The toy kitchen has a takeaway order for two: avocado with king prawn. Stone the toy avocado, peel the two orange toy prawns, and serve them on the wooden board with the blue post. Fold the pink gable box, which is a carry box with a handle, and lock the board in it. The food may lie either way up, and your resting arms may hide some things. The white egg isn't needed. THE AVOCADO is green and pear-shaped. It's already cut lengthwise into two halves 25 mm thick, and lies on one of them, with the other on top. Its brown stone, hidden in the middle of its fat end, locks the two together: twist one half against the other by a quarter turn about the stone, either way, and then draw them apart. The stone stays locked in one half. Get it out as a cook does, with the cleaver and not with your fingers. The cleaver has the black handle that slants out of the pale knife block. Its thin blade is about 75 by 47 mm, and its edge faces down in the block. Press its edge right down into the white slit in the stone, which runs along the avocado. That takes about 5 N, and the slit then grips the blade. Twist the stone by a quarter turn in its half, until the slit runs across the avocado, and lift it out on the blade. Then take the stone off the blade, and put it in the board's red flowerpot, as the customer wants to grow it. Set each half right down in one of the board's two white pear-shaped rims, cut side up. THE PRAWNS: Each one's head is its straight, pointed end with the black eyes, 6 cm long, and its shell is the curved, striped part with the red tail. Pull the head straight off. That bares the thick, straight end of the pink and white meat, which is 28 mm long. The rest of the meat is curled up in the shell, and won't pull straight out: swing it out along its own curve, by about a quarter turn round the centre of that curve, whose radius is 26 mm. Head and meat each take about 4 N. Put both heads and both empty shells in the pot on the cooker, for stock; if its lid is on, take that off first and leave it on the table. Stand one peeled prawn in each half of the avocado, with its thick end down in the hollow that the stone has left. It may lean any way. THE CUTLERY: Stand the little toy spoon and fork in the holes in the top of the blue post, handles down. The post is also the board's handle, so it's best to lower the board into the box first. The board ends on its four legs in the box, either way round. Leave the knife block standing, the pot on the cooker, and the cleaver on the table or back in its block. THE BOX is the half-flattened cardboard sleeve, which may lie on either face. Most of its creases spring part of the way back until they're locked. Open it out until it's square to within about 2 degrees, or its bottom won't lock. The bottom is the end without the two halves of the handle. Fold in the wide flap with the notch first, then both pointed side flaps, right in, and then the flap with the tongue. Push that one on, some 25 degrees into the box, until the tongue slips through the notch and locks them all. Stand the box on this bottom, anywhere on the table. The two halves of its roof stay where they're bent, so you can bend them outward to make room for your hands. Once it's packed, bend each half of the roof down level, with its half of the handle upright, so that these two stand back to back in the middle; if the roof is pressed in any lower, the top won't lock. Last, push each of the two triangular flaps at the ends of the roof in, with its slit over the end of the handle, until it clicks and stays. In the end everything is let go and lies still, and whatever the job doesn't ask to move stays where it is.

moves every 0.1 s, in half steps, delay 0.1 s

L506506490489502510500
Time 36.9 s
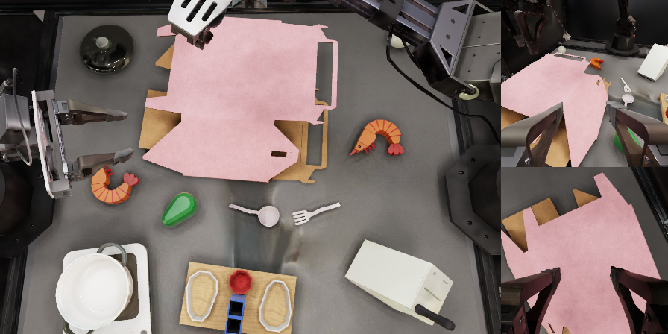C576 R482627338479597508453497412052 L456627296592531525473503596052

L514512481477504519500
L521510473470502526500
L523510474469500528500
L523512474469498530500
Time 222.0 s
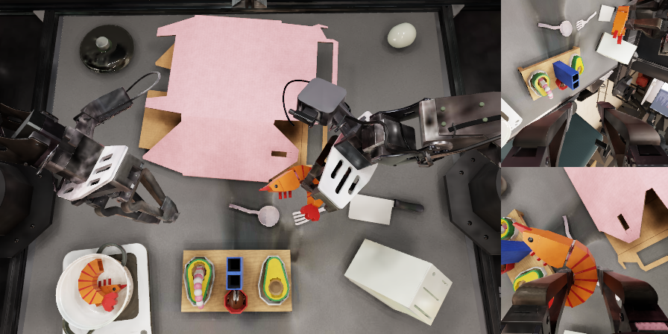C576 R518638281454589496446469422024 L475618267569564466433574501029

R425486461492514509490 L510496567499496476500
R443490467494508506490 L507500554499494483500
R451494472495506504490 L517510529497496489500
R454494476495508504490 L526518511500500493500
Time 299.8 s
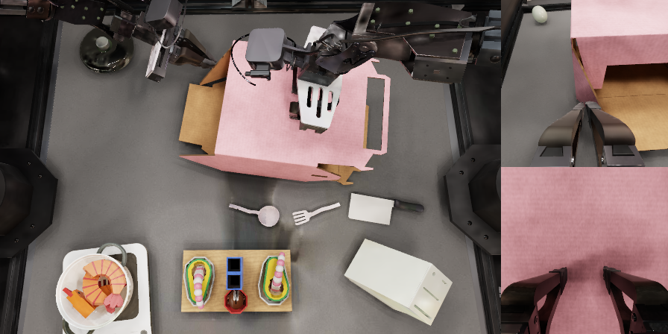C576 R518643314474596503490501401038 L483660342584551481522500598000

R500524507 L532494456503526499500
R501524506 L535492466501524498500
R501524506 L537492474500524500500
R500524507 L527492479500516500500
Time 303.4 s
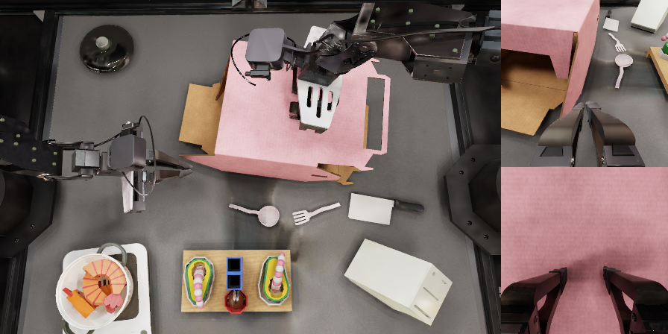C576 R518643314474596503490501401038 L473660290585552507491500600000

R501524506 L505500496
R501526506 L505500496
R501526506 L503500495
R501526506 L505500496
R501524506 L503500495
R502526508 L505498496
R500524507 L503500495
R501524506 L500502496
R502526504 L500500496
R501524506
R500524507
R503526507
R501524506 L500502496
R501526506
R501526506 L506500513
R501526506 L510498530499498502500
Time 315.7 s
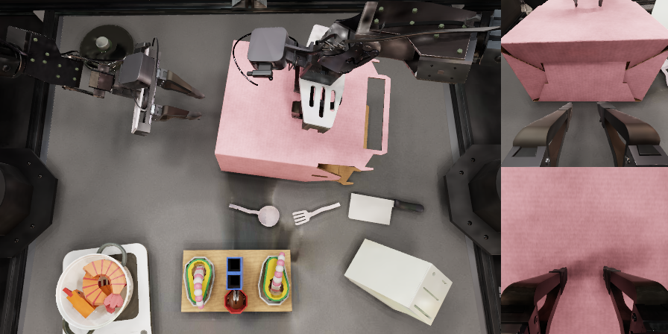C576 R519640313473596505490503401038 L476657319589546496508493599034

R508448510520502517500 L476478459518492513500
R517454522533506523500 L465470457524486518500
R523472524536506525500 L459456449528486520500
R521490523534504521500 L453456443526486519500
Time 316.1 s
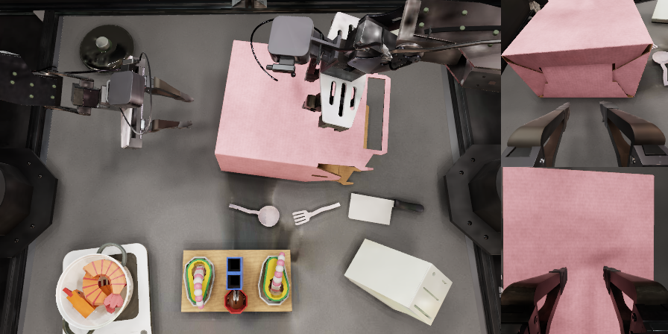C576 R523632315462590522486518403038 L471649312584553512501478597035

R513498520525502516500 L461468457519490514500
R513500520523500516500 L461470457511490512500
R517500522523500519500 L456466454509490512500
R517500522523502519500 L458462450507492511500
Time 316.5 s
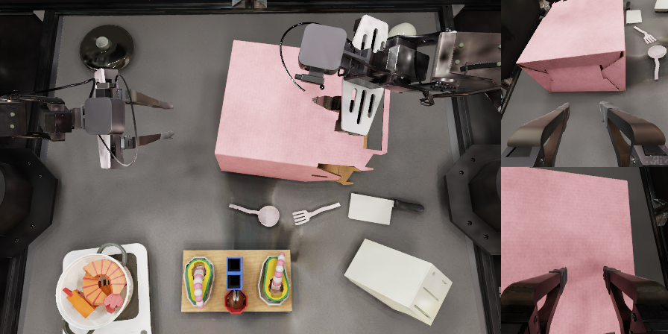C576 R527632318455583533483529406038 L465642306580556522496469595035

R518502520522498521500 L459462449503494511500
R520504522520496522500 L460458451498494511500
R523504524519496523500 L461458450494494510500
R527502529516498524500 L462454448487496513500
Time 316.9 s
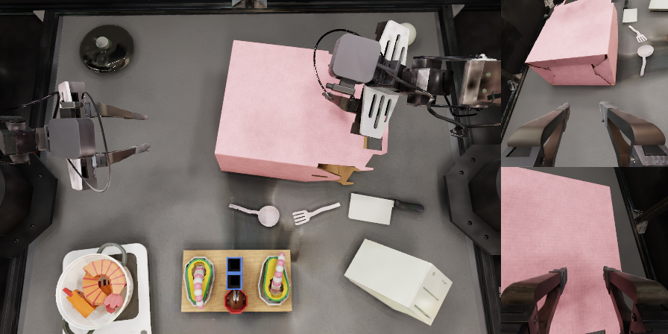C576 R531632321444572542480538409038 L458634297576560526493467594035

R529502530515496526500 L463448449485498517500
R527506529513496525500 L465452450482498517500
R541506532509494527500 L464452447477500521500
R551508536507490530500 L463448446477502526500
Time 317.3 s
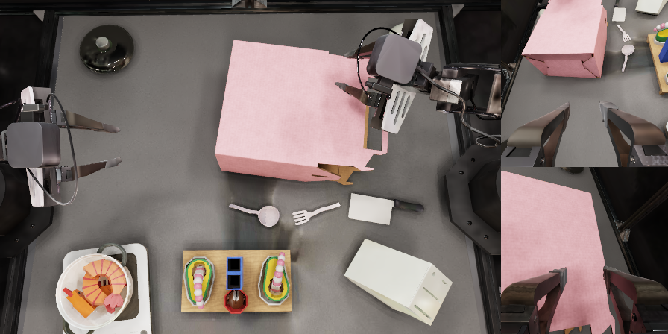C576 R538632326431556545476541412038 L449624288568571519495479598035

R543506534503494525500 L472460462482502522500
R529498530500498519500 L477468465485502521500
R523504516494496510500 L489482479492502514500
R523512512490494501500 L497490489497502508500
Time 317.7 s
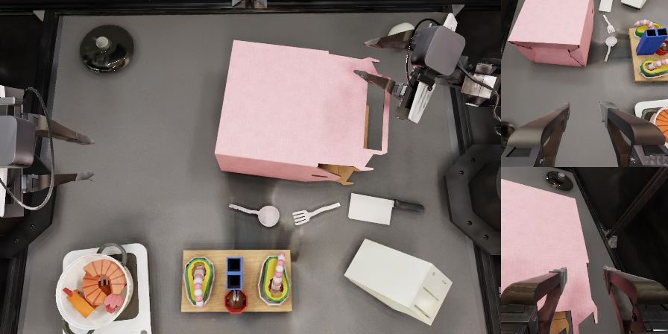C576 R544630330424546545470538412038 L445619284561578512496488599035

R543520522486492500500 L493486484493504512500
R553520528485490502500 L489478477488504519500
R563518539475490499500 L480468468481504526500
R559516537465488492500 L473464464477502533500
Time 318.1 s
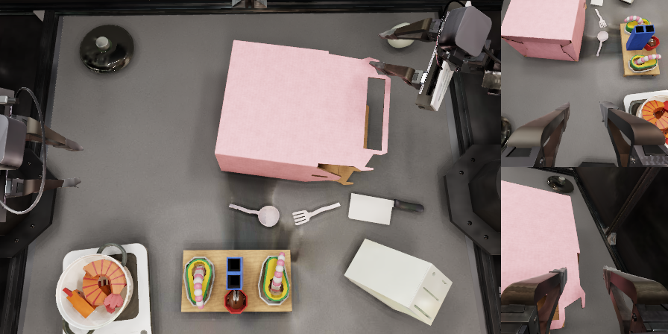C576 R552631334421547538474531408038 L442616280555583505500494600035

R553510535460486485500 L483474475485500524500
R548510532460486480500 L496488488494500513500
R536528522468484492500 L505498496
R527550517474484505500 L506500499
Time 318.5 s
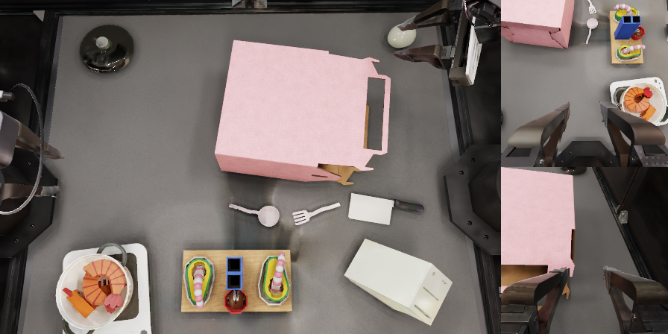C576 R561635338422560518486511402038 L440613277547588500500500600035

R513562513484492523500 L507500500
R496562510491498537500 L506500499
R490570501494502543500 L507500500
R488572500494504543500 L507500500
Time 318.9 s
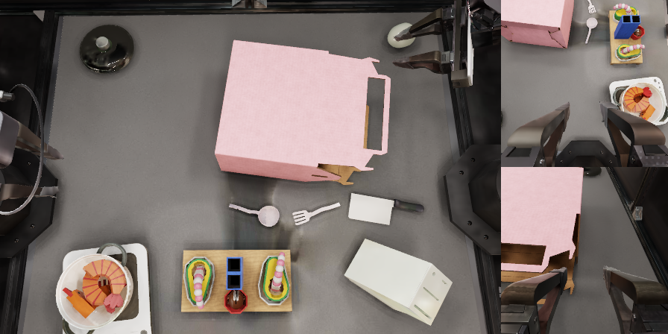C576 R560646338411544512491509401038 L440612277547588500500500600035

R478566498493506542500 L507500500
R470556495492504540500 L506502499
R470542495493504531500 L506502499
R470532495494502525500 L506500499
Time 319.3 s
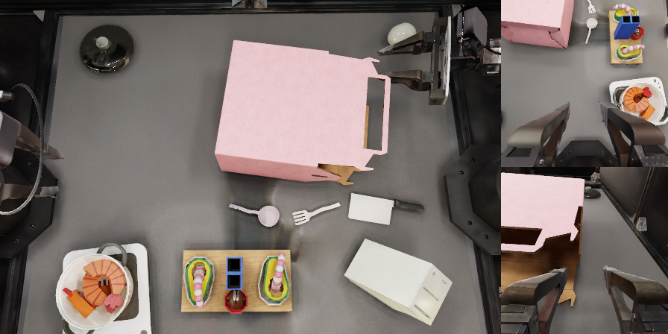C576 R556654338405527513489507401038 L440612277547588500500500600035

R472524497495502520500 L507502500
R473518498495500516500 L507502500
R478514501497500512500 L507502500
R483512501498500511500 L506500499
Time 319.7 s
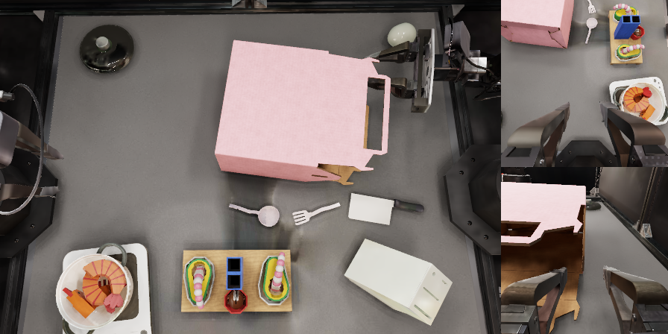C576 R551657338402518513488506401038 L440613277547588500500500600035

R485510502498500511500 L507502500
R485510502498500511500 L507502500
R484508499499498509500 L506502499
R487508499497498508500 L507502500
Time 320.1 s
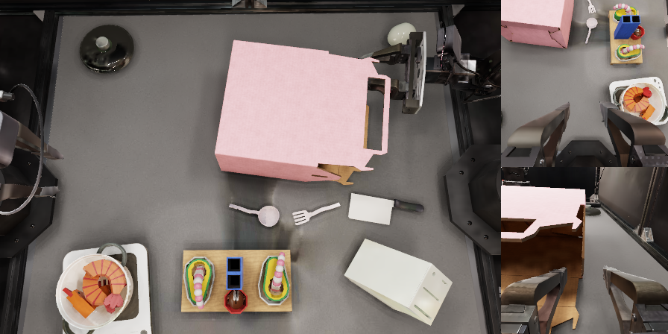C576 R548658338402513513488506401038 L440613277547588500500500600035

R491506499497500505500 L507502500
R497506498 L507502500
R499504497 L507500500
R499504497 L507500500
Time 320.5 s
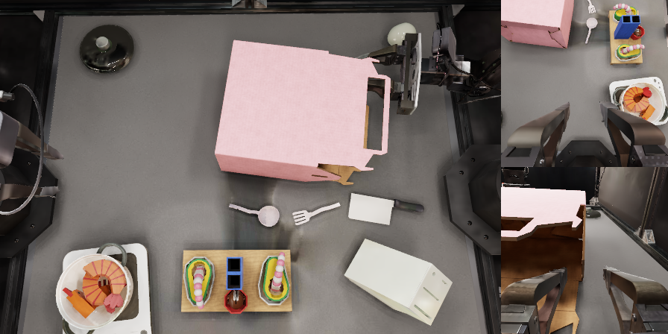C576 R547658339402512513487506401038 L440612277547588500500500600035

L506500499
L506502499
R501504498 L507502500
R501504498 L506502499
L506502499
L507500500
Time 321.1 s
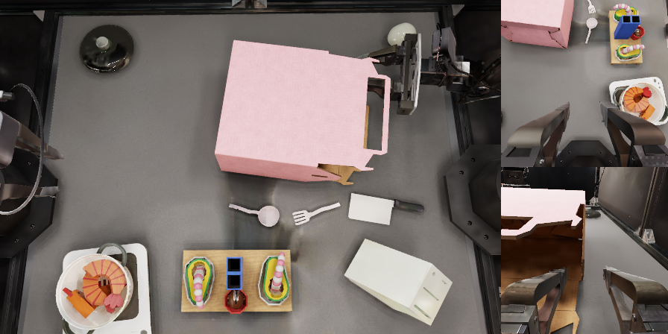C576 R547658339402512513487505401038 L440612277547588500500500600035

L507500500
L507502500
L506502499
L507500500
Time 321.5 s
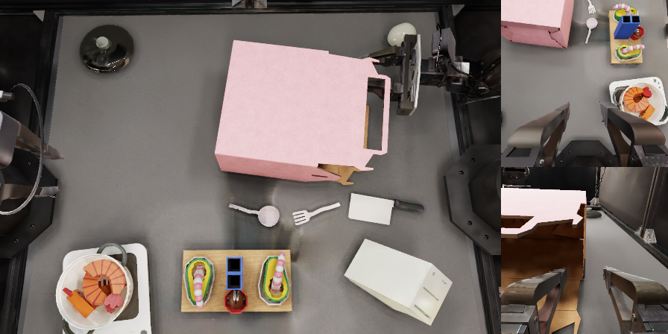C576 R547659338401512513488504401038 L440612277547588500500500600035

L507502500
L506502499
L507502500
R488504500497500501500 L507502500
R474508500496500502500 L507502500
R458508502 L506502499
R448506501 L507502500
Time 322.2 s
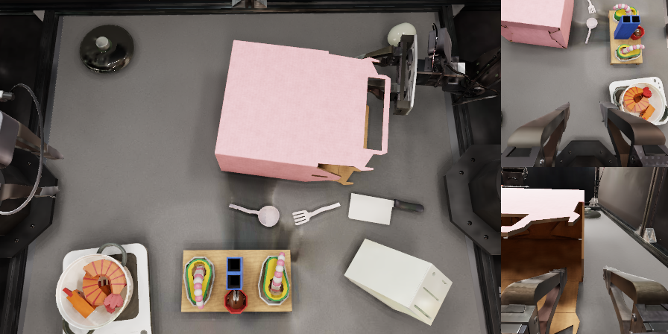C576 R544660339401511513487503401038 L440612277547588500500500600035

R448504503 L507502500
R456504503 L507502500
R463504503 L507500500
R477502502 L507500500
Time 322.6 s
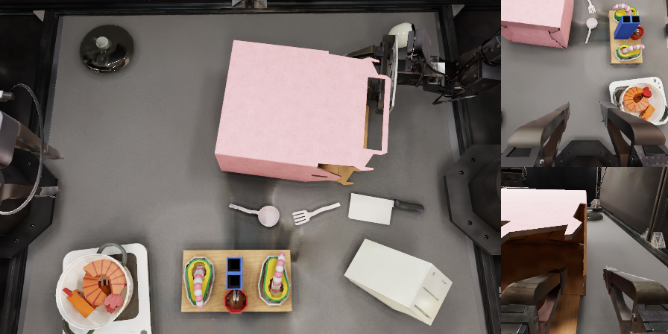C576 R536660340401510513488503401038 L440612277547588500500500600035

R480502502 L506502499
R482502503 L506502499
R478500501 L506502499
R479502499 L507502500
